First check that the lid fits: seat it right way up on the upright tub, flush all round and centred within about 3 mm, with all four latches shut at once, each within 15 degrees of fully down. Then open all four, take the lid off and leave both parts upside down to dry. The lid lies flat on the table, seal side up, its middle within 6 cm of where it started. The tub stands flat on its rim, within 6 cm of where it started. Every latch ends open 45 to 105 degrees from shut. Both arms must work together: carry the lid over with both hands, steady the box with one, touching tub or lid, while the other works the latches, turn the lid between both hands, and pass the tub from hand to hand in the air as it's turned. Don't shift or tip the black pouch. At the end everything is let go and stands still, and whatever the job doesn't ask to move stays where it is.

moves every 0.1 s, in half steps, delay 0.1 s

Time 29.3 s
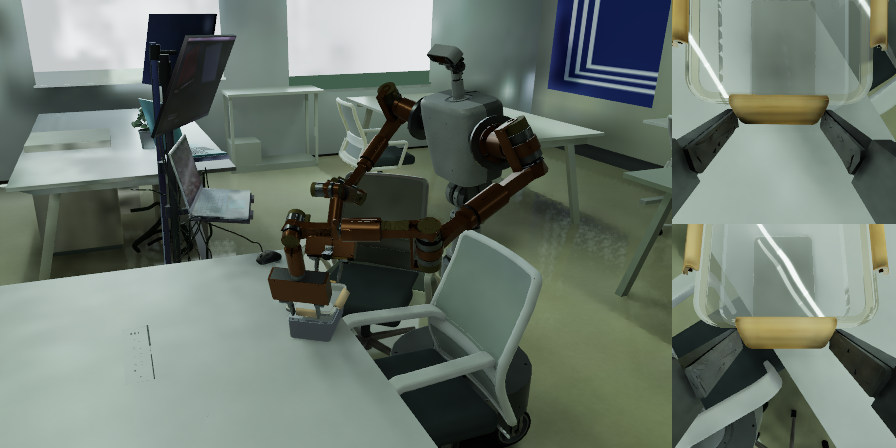C520 R493700677488586451403500524064e518665791 L479700623509592538597500476064e556629592

R501502497 L501502497
R502502496500502500500 L502502496
L501502497
hold
hold
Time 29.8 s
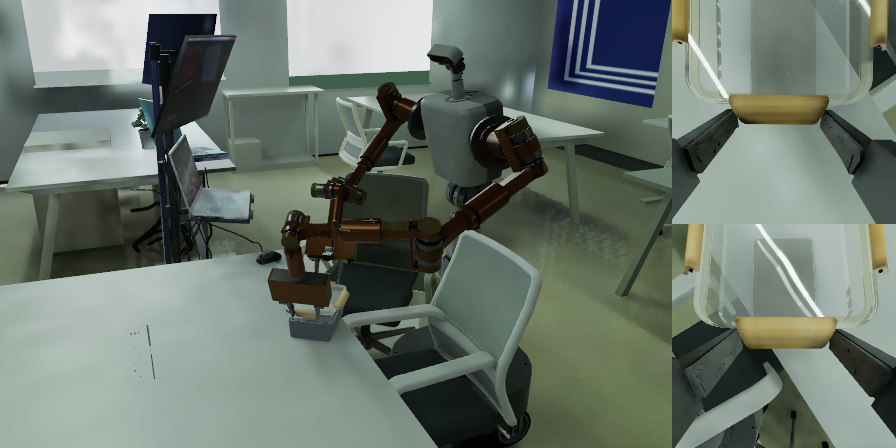C520 R493700676487586451403500524064e518664790 L479700623509592538597500476064e557629592

hold
hold
R504492495507500507500 L505502494507500507500
R508486487515500511500 L508504487514500513500
R510484486512500511500 L509506484512500511500
R504500492506500505500 L504514492506500505500
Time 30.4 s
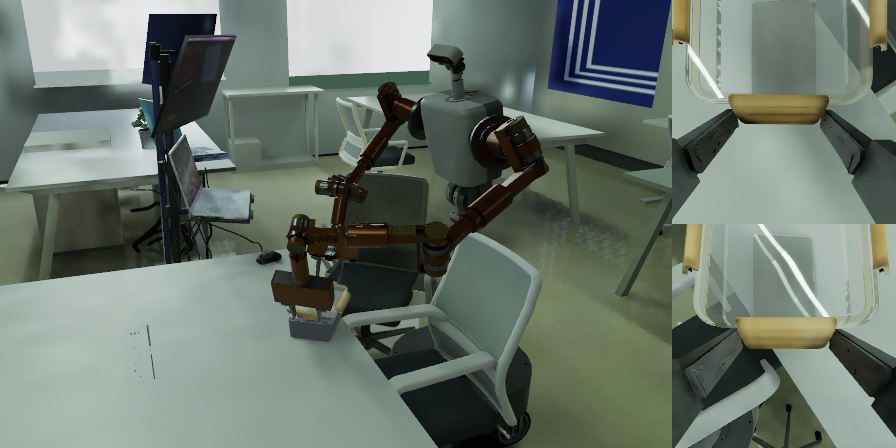C520 R495698674482588457403492524064e518661786 L481701620504590544597508475064e560631589

R502514499 L502520499
R500512500 L500512500
R497504507 L497504507
R494502512 L494500512
R494502509 L496500508
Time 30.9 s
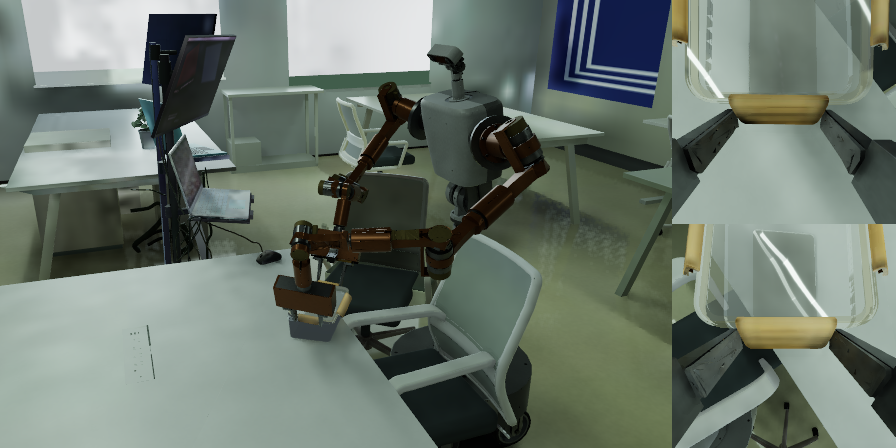C520 R494700675482589458403491524064e519660785 L481703621503589545597508476064e562632588

R496500508 L495500506
R494500509 L494500509
R496500508 L496500508
R498506504497500499500 L497502502497500499500
R500510500496500498500 L500502500495500496500
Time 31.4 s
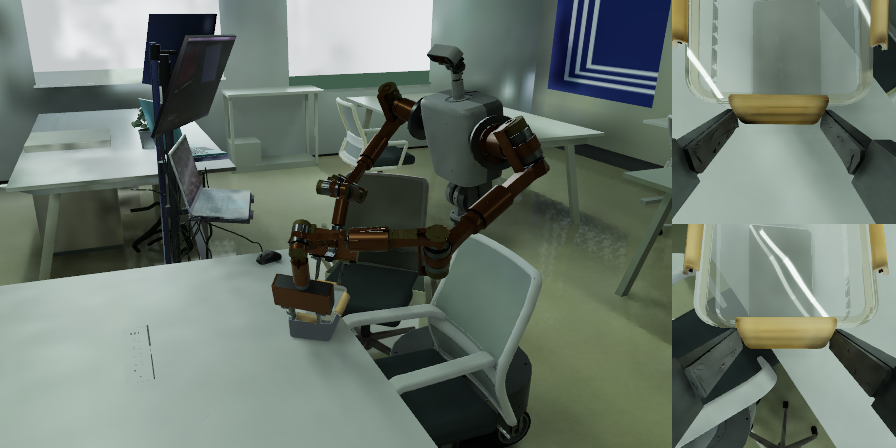C520 R493700676482589458403492524064e518662787 L479703623503590544597508476064e561632590

R501512502497500495500 L500502500497500495500
R501510502497498495500 L498502501498500497500
R498508501 L498502501496500498500
R498508501496500498500
R500506500 L500502500496500498500
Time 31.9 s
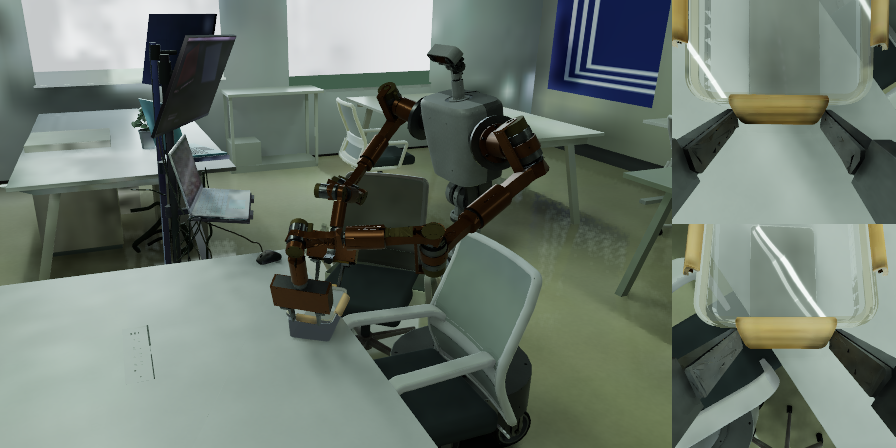C520 R493703677484588455403495524064e518664789 L479704623506591541597505476064e558632592

R501506502
R500504500499500498500 L497502499498500497500
R500506500496498498500
R500506500 L500502500
R500506500499498498500 L500502500497500499500
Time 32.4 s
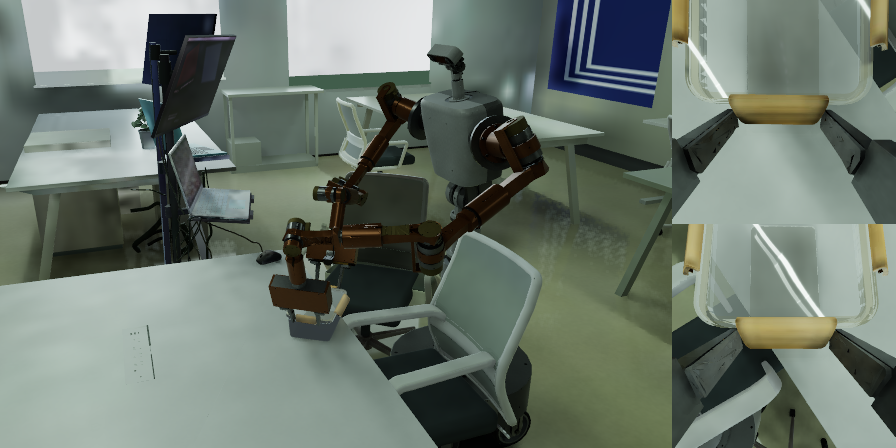C520 R493704677486587452403498524064e519665791 L479704623508591540597502475064e557631593

R500504500
R500504500499500498500 L500502500498500497500
R501506502496500498500
R501506502
R500504500 L500502500
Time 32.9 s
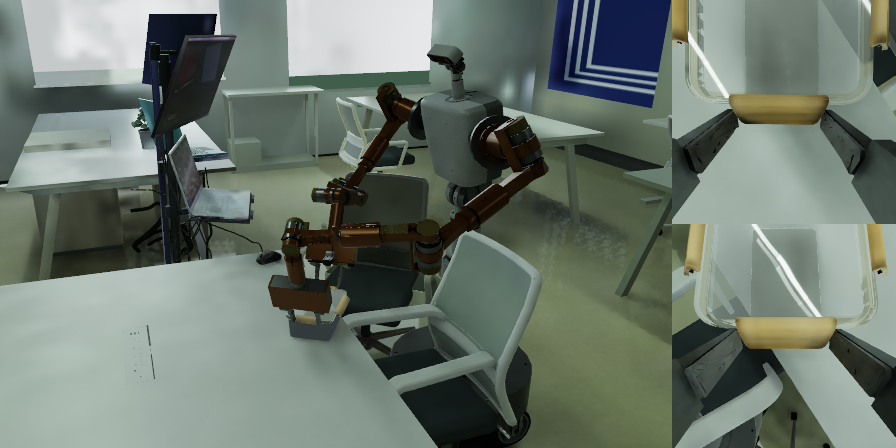C520 R493704676487586450403500524064e519666792 L479705623509592538597500476064e556631594

R503502498 L501504497
R503504498 L502502496
Re492496498
Re490496500
hold
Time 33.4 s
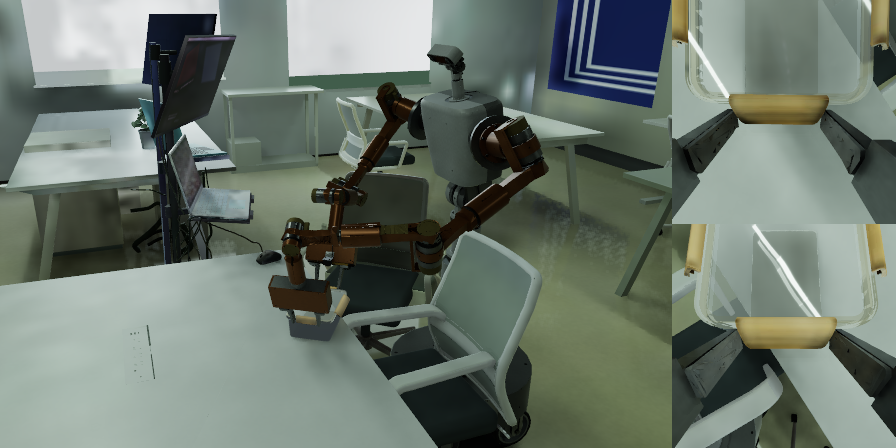C520 R493704676487585450403500524064e519666792 L479705622509592538597500476064e556631594

hold
hold
R500502500502500499517 L500502500497500499516
R500502500502500499517 L500502500499500498516
R500500500500500500506 L500500500500500500506
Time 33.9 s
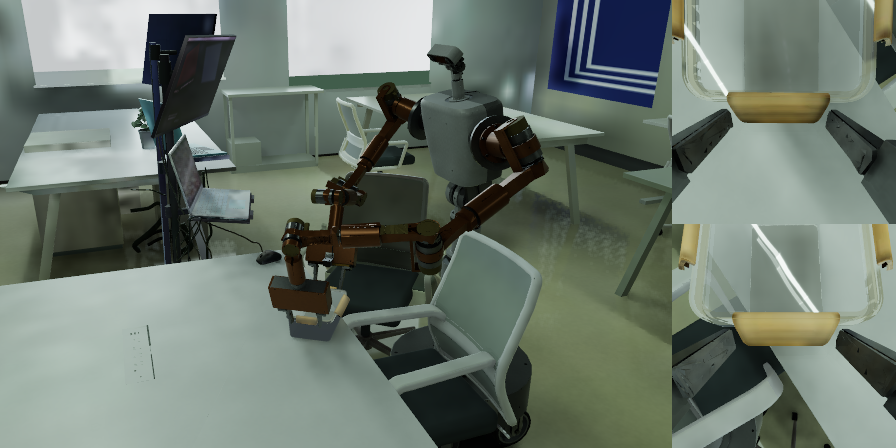C520 R493706676488586451403500524078e518666792 L479705622509592537597500475076e556631594

hold
hold
hold
R501498502 L499498498
R502496503 L499496496
R501466504 L499466496
